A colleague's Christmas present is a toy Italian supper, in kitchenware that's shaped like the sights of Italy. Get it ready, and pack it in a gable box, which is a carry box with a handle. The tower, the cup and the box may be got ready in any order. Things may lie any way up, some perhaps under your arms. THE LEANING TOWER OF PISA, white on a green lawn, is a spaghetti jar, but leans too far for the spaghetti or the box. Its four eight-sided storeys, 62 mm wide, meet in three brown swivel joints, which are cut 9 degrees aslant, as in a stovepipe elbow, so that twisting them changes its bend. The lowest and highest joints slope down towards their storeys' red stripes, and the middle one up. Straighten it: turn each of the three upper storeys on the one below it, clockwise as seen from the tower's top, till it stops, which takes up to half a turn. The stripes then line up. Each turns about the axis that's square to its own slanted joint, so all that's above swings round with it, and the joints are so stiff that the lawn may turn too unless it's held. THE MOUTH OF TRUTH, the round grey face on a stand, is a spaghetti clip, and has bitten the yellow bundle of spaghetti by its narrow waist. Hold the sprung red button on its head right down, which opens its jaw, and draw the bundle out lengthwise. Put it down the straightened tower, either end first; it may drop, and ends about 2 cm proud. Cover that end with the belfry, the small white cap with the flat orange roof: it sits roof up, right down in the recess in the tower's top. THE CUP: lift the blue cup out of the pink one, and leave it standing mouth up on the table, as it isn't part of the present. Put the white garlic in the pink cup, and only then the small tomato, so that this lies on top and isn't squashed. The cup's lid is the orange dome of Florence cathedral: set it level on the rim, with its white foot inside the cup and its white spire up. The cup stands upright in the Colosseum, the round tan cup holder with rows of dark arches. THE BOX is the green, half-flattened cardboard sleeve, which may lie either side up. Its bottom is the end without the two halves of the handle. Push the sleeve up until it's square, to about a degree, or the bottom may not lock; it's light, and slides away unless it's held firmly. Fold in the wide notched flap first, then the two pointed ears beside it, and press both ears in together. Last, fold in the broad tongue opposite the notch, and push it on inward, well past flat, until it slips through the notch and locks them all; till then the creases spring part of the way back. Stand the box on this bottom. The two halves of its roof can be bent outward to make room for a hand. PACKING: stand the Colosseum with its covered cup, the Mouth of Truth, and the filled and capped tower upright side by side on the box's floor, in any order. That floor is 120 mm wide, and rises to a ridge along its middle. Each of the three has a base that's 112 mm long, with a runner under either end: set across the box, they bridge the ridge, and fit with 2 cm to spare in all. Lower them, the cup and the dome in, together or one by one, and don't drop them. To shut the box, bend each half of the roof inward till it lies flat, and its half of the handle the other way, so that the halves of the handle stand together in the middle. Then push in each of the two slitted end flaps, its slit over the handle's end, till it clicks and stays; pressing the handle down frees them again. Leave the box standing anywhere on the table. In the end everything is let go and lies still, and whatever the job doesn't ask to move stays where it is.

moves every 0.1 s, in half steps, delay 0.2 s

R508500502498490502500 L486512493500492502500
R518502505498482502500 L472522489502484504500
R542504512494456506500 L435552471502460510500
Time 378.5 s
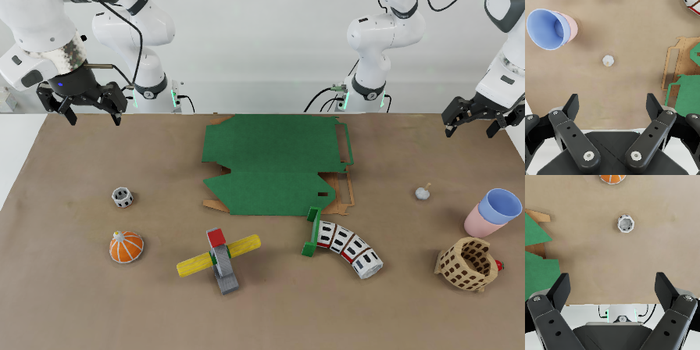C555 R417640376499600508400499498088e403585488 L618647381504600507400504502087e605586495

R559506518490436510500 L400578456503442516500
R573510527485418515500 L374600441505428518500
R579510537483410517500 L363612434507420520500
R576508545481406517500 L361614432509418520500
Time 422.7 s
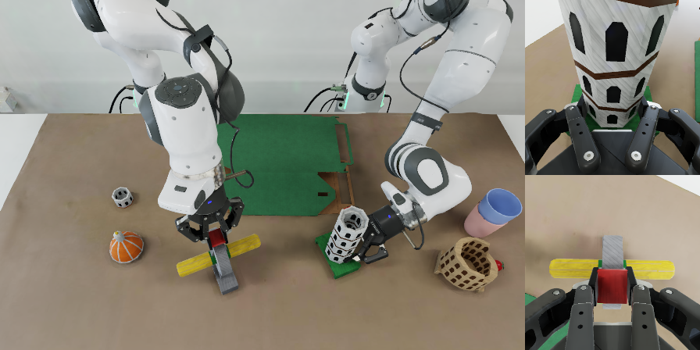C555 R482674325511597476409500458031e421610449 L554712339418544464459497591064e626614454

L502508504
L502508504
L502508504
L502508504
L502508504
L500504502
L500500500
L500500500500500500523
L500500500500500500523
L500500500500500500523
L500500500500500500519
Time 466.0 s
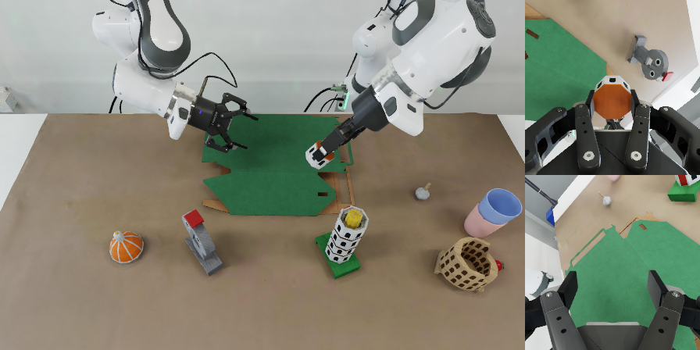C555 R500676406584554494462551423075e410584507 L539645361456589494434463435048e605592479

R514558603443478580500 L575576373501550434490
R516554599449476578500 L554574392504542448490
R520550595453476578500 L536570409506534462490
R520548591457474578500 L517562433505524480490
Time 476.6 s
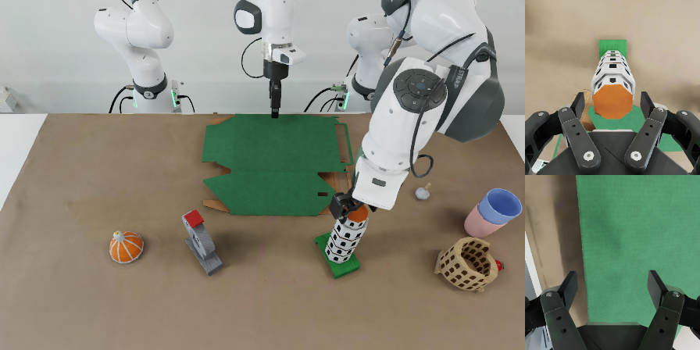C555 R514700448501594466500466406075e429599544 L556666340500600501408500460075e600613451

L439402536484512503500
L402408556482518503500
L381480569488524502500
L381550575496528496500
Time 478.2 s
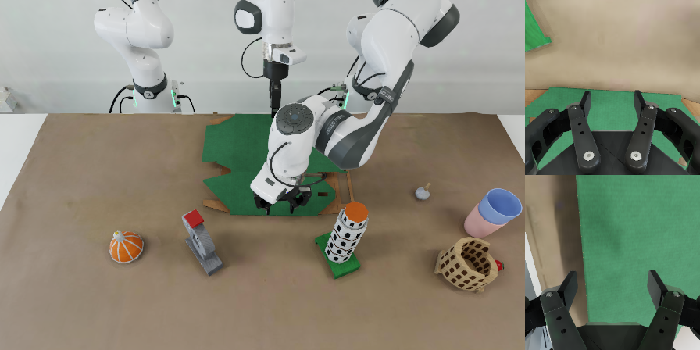C555 R514700448501594466500466406075e429599544 L516709364499600502400499493060e593612453

L495510484494512498500
L495504484494512498500
L495504484494512498500
L497504486494510498500
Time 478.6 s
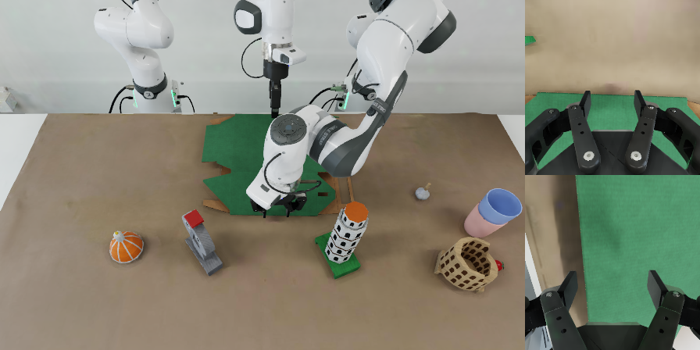C555 R514700448500594466500466406075e429599544 L516712365499600503400499494060e592614451

L494504488496508498500
L494506492498506498500
L494506494
L496506496
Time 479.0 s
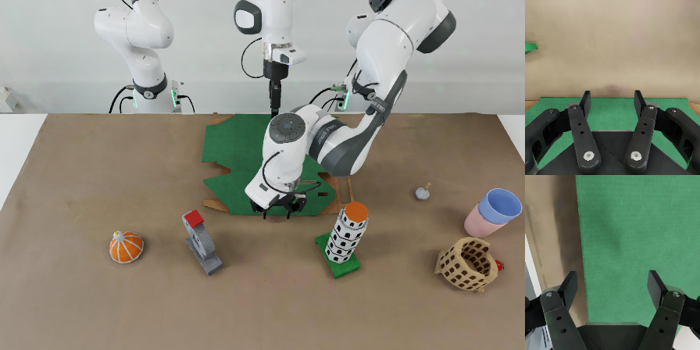C555 R514700448500594466500466406075e429599544 L516712363500600501400500498060e592615451

L498506498
hold
hold
L502498502
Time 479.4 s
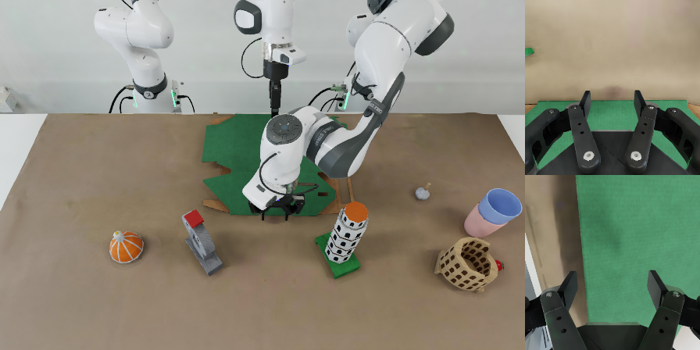C555 R514700448500594466500466406075e429599544 L515713363500600501400500499060e591615450

L502496502
L502496504
L502496504
L502498504
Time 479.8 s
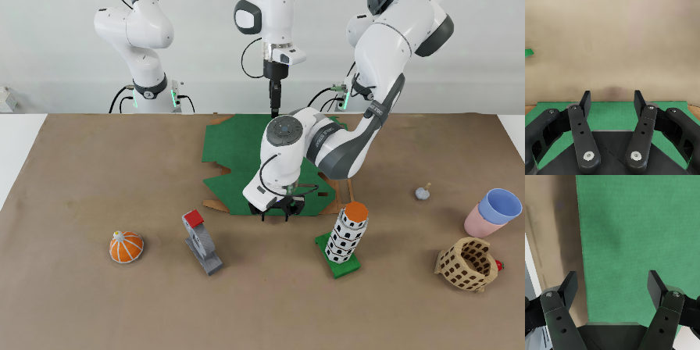C555 R514700448500594466500466406075e429599544 L515713362500600501400500499060e591616450

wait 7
R500504500 L502504504
R500510498 L502510508
R500524496 L501526516
R502538492 L501540522
R506548490 L499544520
R509556484 L502542512
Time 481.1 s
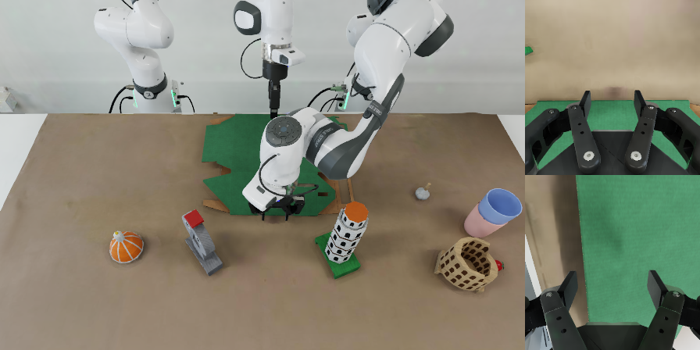C555 R512702448500594466501466406075e430599544 L515715364501600502400501500060e591616450

R511548486 L502538504
R514538489 L502534500496496502500
R516522495504500494500 L500528496496494502500
R520514501504500494500 L498524496496494502500
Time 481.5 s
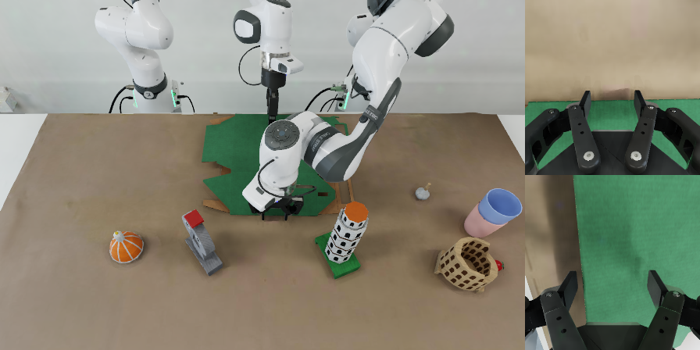C555 R511708446498593464501464407075e433600543 L515719366501600502400501501060e591616450

R520508491504498494500 L496520496496494502500
R521508481504498494500 L494516496496494502500
R521498471504498494500 L494514496498494502500
R521490467504498494500 L494514496498494502500
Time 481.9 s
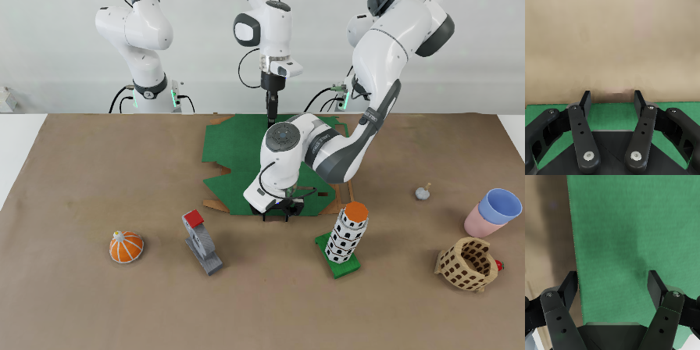C555 R511709445498593464501464407075e434600543 L516721366501600502400501502060e591616450

R525480465506496494500 L494514496498494502500
R529474465506496494500 L494512496498494502500
R530468461506496494500 L496512500
R526466457506496494500 L498514504
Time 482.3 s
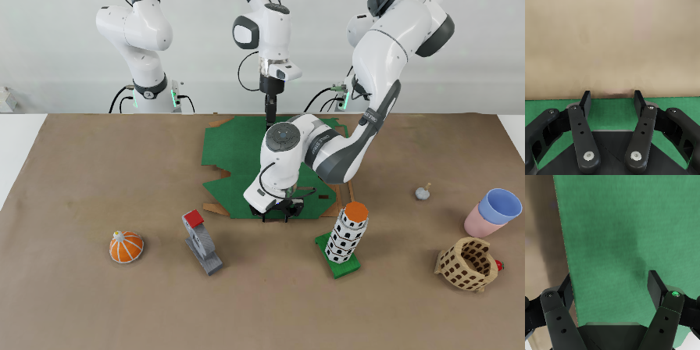C555 R510708440498593463500463407075e436600541 L515721365501600500400501499060e591616450

R524464455506496496500 L500512508
R522462449506496496500 L500510510
R520462449506494496500 L499506514
R518462447504494496500 L501504516
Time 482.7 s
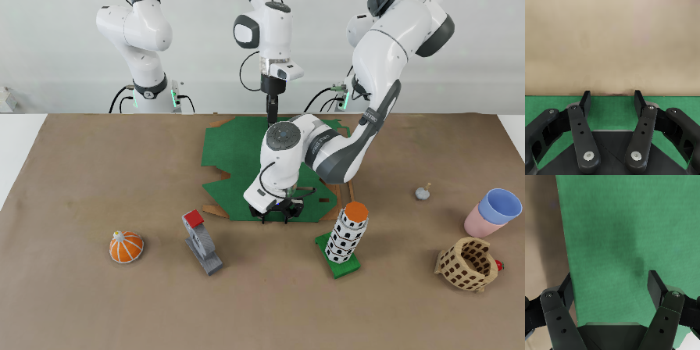C555 R511705437498593464499464407075e436600540 L515720364500600499400500499060e591616450

R514462449504492496500 L503500520506496500500
R512464450504492496500 L505498524506494500500
R508468450504490496500 L507494530512492500500
R508470452504490498500 L509492534516492501500
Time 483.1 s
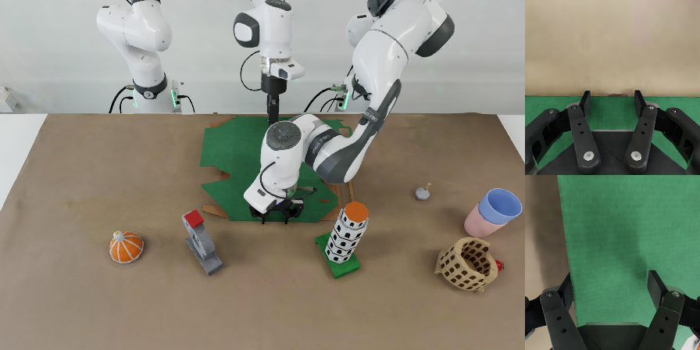C555 R512701433499593464501464407075e436599537 L515720364500600499400500498060e591616450

R508472454504490498500 L510488540522492501500
R508474454504490498500 L510486544526492501500
R510476454504490496500 L508488546528492503500
R512476454504490496500 L504490544530492503500
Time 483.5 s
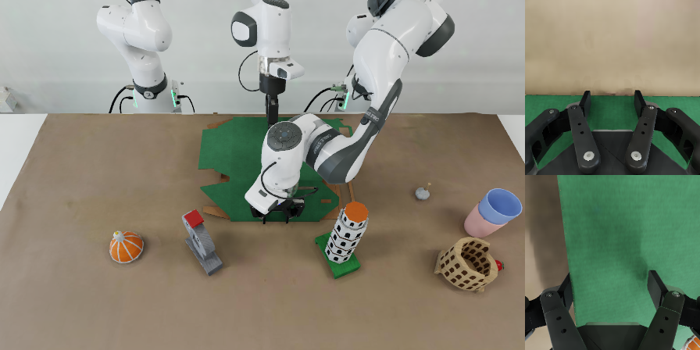C555 R510698429500593464504464407075e436597535 L516719365501600502400501495060e592616450

R514478455504488496500 L502494544530492505500
R514480455504488496500 L500496542530494505500
R516482457504488496500 L498498542530494507500
R516482455504490494500 L496500542530494507500
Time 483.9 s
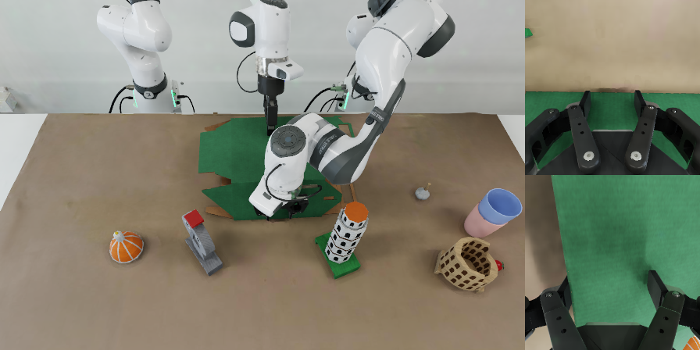C555 R510697426500593464507464407075e435596533 L518718367501600509400502490060e592617449

R518484455504490494500 L494500544532494509500
R518484455504488494500 L492500546532496509500
R518486451504490494500 L490500548530496509500
R518488445504490494500 L488500550526498509500
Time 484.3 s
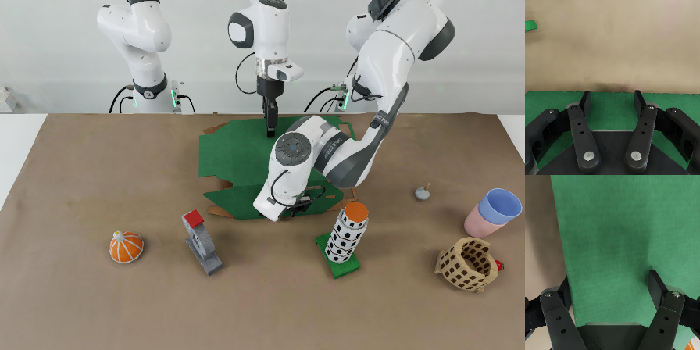C555 R509695423501594465510465407076e435595531 L520718368500599515401502486060e592618448

R520490451504492492500 L486500549522500507500
R520494457504494492500 L484500551522502507500
R519498465504494492500 L484500551520502507500
R519504469502494492500 L484500553520502507500
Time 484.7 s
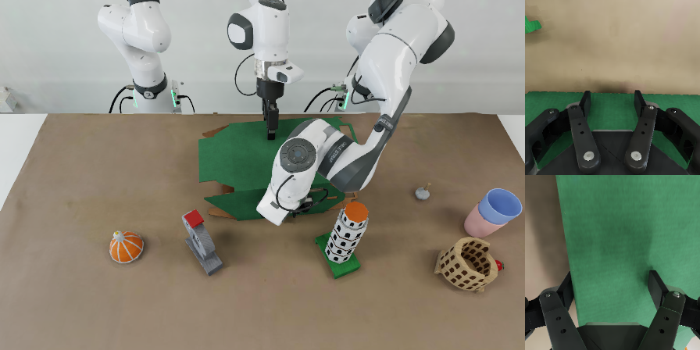C555 R510695420501594465512465407076e436595529 L521718367499598517401502485060e592619447

R517514471502494494500 L484502553520502507500
R517524471502494494500 L484502553520502507500
R517526473504494494500 L482502553520502507500
R515530479504496492500 L482502555520502507500
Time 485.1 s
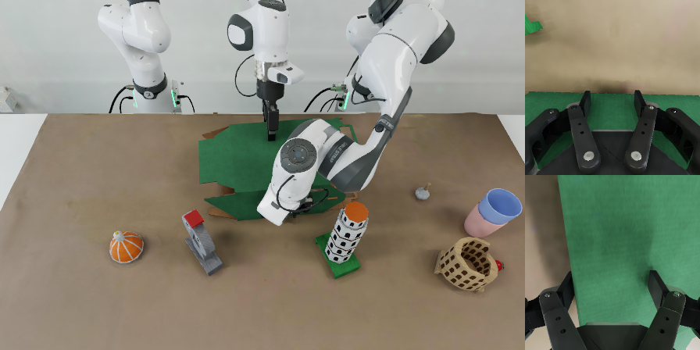C555 R510695419501593464512464407077e436595528 L521717367499598517401502485060e592619447

R515530485506496492500e498484444 L482502555522504507500
R515530485506496492500e496484442 L482502555522504507500
R512530488506496494500 L480502557522504507500
R512530494508496494500 L480502557520504507500
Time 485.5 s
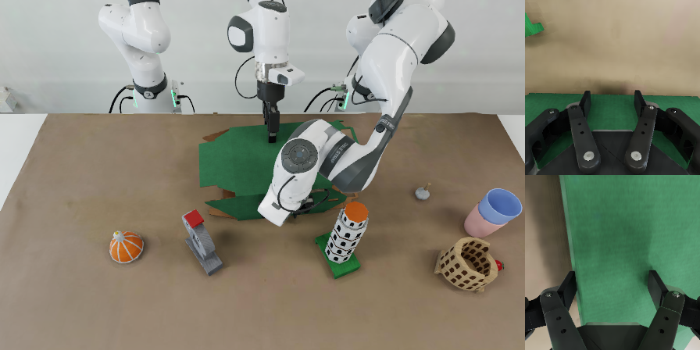C555 R510695417502593463512463408075e437595527 L521717367499598517401502484060e593619447

R510528496508496494500e492482446 L480500557520504507500
R510528496508496494500e492482446 L478498551518504507500
R510526500510496494500 L478494549518504507500
R510526502510496494500 L478492547516504507500
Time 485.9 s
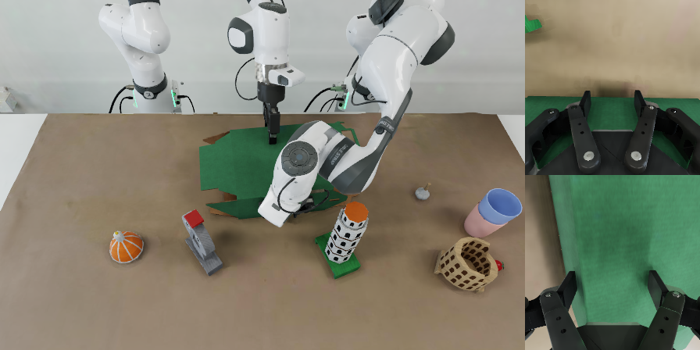C555 R510695417502593462512462408076e437595527 L521719368499598519401502484060e593620447

R510526502510496494500 L478492547516504507500
R510526502510496494500 L480480541516504507470
R510526502510496494500 L481466533516504507470
R510526502510496494500 L486432511516500509470
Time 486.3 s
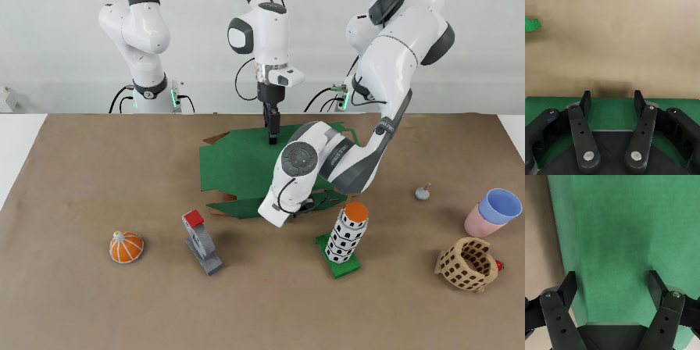C555 R510695417502593462512462408076e437595527 L521719368499598519401502484060e593620447

R508526500510496494500 L490398492514498509485
R506526500510498494500 L497360466505486518500
R506526502510498494500 L504334442497474526500
R506524504510496496500 L519322429491464532500
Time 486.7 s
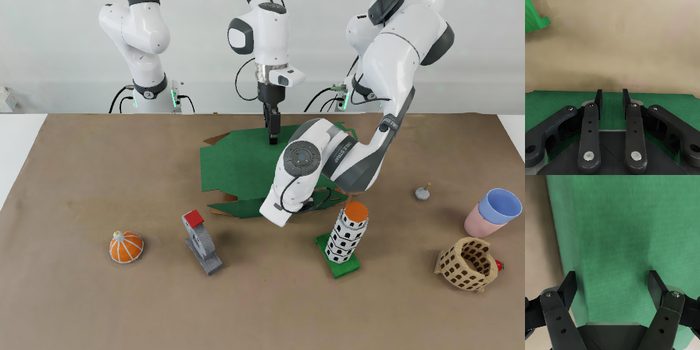C555 R511695416503593462512462408076e437595526 L521711366497598522402502481030e593619447

R506524504510496496500 L535316429489458532500
R506524504510496496500 L539314431487454533500
R506524504510496496500 L535316431483454533500
R506524504510496496500 L537320435483452533500
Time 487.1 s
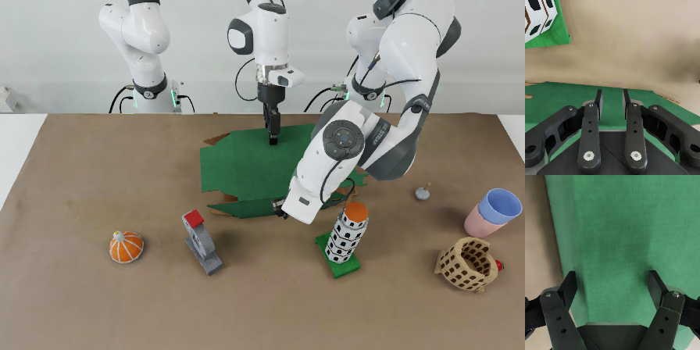C555 R511695416503593462512462408076e437595526 L525688353481597512409487462030e597615450

R506524504510496496500 L539322437485452531500
R506524504510496496500 L550326444489450532500
R506524504510496496500 L562330444491450532500
R506524504510496496500 L590346458497450530500
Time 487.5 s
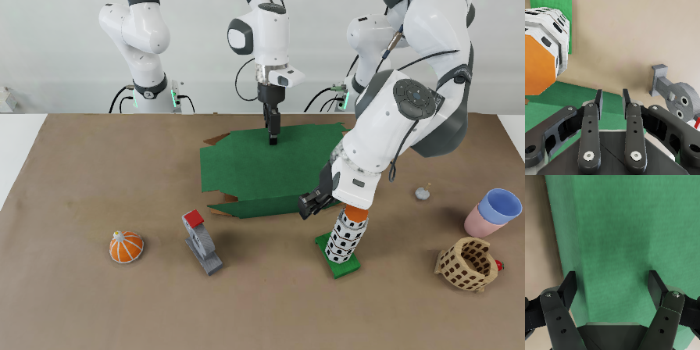C555 R511695416503593462512462408076e437595526 L532665341466594496425470441030e602609454

R506524504510496496500 L613362470503452528500
R506524504510496496500 L638400498515456525500
R506524504510496496500 L651430522523462523500
R506524504510496496500 L646478554531466521500
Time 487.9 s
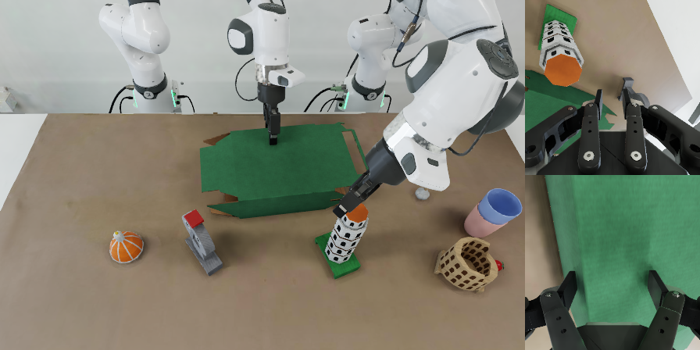C555 R511695416503593462512462408076e437595526 L549647333458589485447462424030e608606458

R506524504510496496500 L633514573535466523500
R506524504510496496500 L602558596537466523500
R506524504510496496500 L578586613535466523500
R506524504510496496500 L549608622531466521500
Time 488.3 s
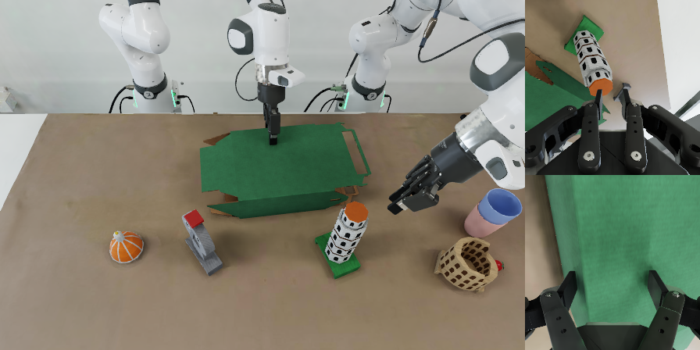C555 R511695416503593462512462408076e437595526 L572650337450586492467472410030e615602463

R506524504510496496500 L531618623527466519500
R506524504510496496500 L515624623523466517500
R506524504510496496500 L509624622519466517500
R506524504510496496500 L505624618517468517500
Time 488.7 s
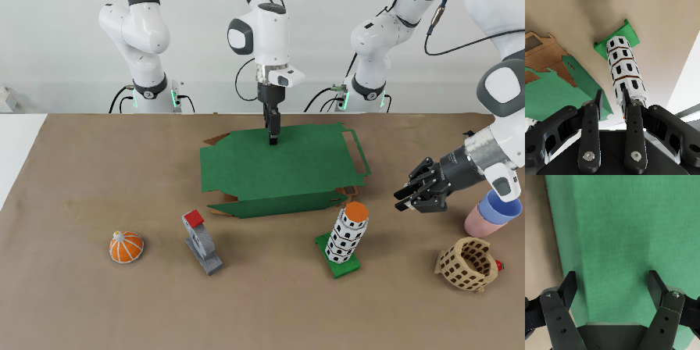C555 R511695416503593462512462408076e437595526 L579670352442581498486488402030e618597472

R506524504510496496500 L505624614515470519500
R506524504510496496500 L506618608513470517500
R506524504510496496500 L506612600511472516500
R506524504510496496500 L505580578505478514500
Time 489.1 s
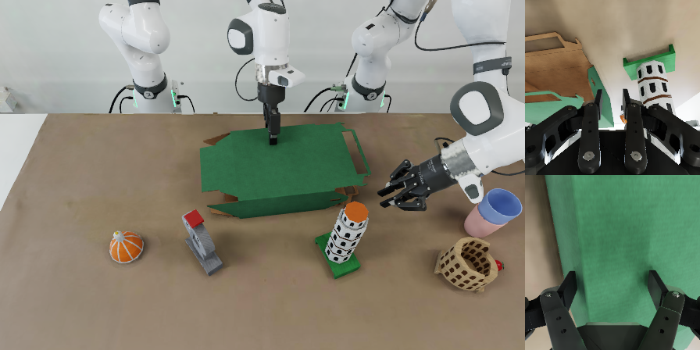C555 R511695416503593462512462408076e437595526 L579693367435576499504501400030e616593478

R506524504510496496500 L504550556502484510500
R506524504510496496500 L503512530496490506500
R506524504510496496500 L500486510492496504500
R506524504510496496500 L498472500490498504500
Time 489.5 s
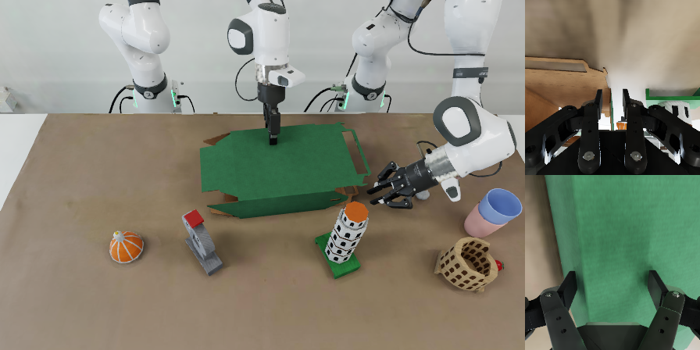C555 R511695416503593462512462408076e437595526 L580708378432573498514510401030e616593479

R506524504510496496500 L498468498488500504500
R506524504510496496500 L498468498488500504500
R506524504510496496500 L498470498490500504500
R506524504510496496500 L500474500492500502500
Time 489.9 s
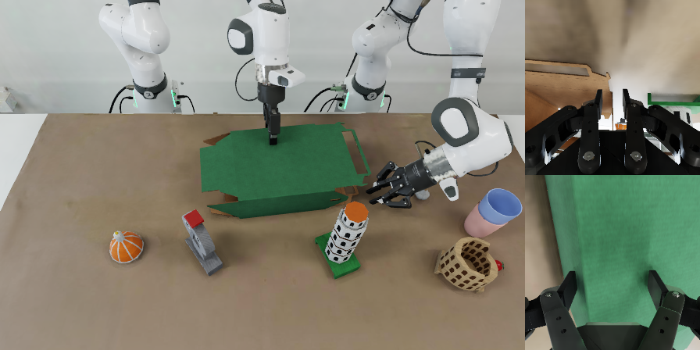C555 R511695416503593462512462408076e437595526 L580708378431572497515509402030e616592480

R506524504510496496500 L500482504
R506524504510496496500 L498490504
R506524504510496496500 L496496504
R506524504510496496500 L496500502
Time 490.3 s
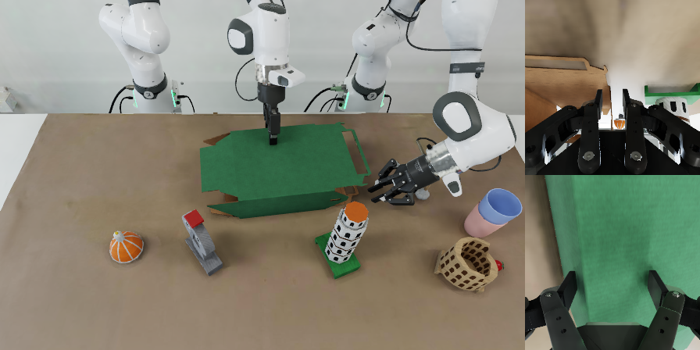C555 R511695416503593462512462408076e437595526 L580705378431572493515505401030e615591482

R506524504510496496500 L496502500
R506524504510496496500 L498502498
R506524504510496496500 L498502496
R506524504510496496500 L498502496
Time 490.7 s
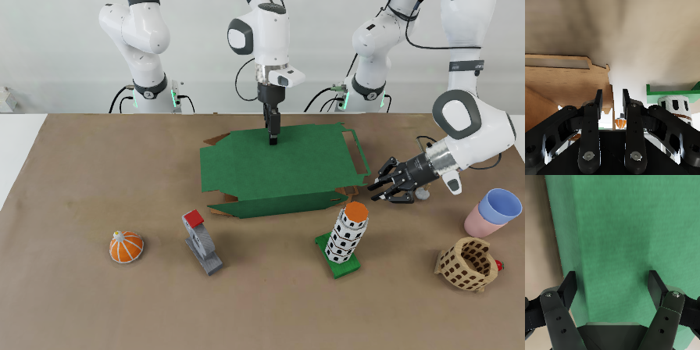C555 R511695416503593462512462408076e437595526 L580704379431572494515506401030e614591482

R506524504510496496500 L498502496
R506524504510496496500 L498502496
R506524504510496496500 L498502496
R506524504510496496500 L498502496
R506524504510496496500 L500502496
R506524504510496496500 L500502496
R506524504510496496500 L500502496
R506524504510496496500 L500502496
R506524504510496496500 L500502494
R506524504510496496500 L500500494
R506524504510496496500 L500500496
R506524504510496496500 L500500498
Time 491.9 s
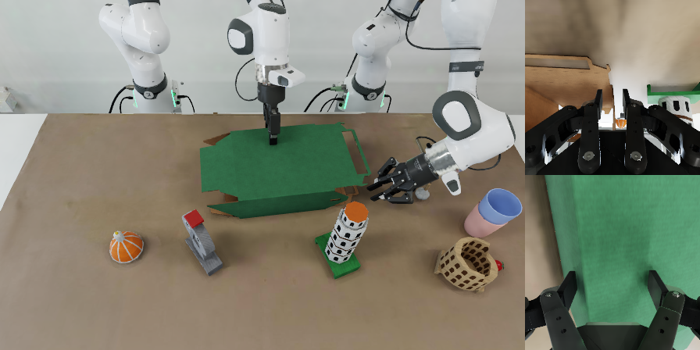C555 R511695416503593462512462408076e437595526 L580705379430572494515506401030e614591482

R506524504510496496500
R506524504510496496500
R506524504510496496500
R506524504510496496500 L492498500500500502500
R506524504510496496500 L486496497500500504500
R506524504510496496500 L466494495500498512500
R506524504510496496500 L448490492499498518500
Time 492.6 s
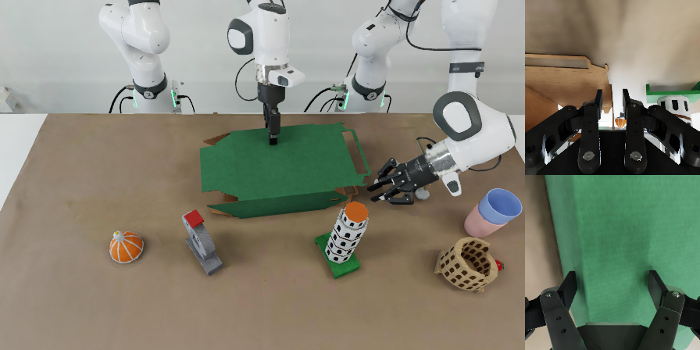C555 R511695416503593462512462408076e437595526 L579705378430571494515506401030e615591481

R506524504510496496500 L434490491499498524500
R506524504510496496500 L428490491501498526500
R506524504510496496500 L432482489501498522500
R506524504510496496500 L436472487499498520500
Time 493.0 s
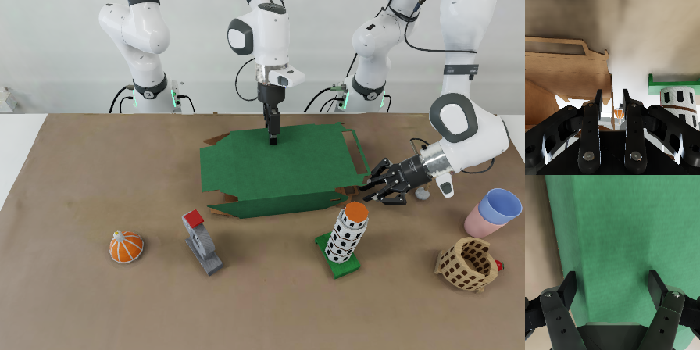C555 R511695416503593462512462408076e437595526 L571703377423564492516507402030e615592480

R506524504510496496500 L449454486500500512500
R506524504510496496500 L458440488500500506500
R506524504510496496500 L458452490
R506524504510496496500 L456468494
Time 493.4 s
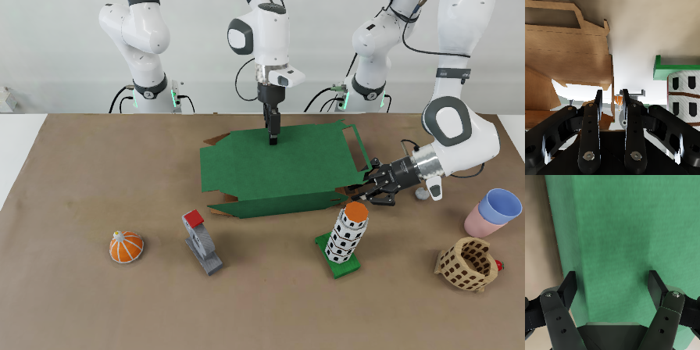C555 R511695416503593462512462408076e437595526 L563698375418557492515508401030e615593479

R506524504510496496500 L448498500
R506524506510496496500 L444522504504496496500
R506524506510496496500 L442538502504496496500
R506524506510496496500 L438552502504496496500
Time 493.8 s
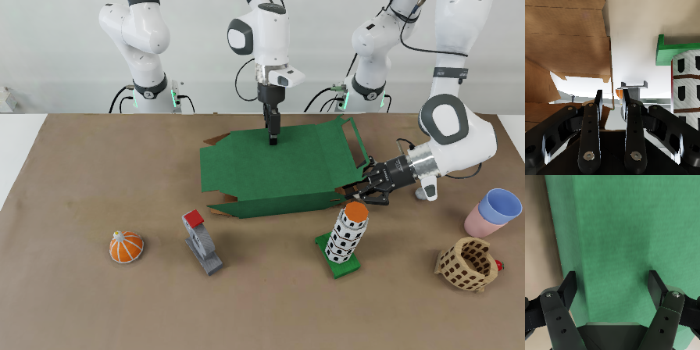C555 R511695416503592462512462408076e437595526 L557695373417556493513507401030e614593478

R506524506510496496500 L440556500504496498500
R506524506510496496500 L440554498504496498500
R506524506510496496500 L454544496
R506524506510496496500 L466534495
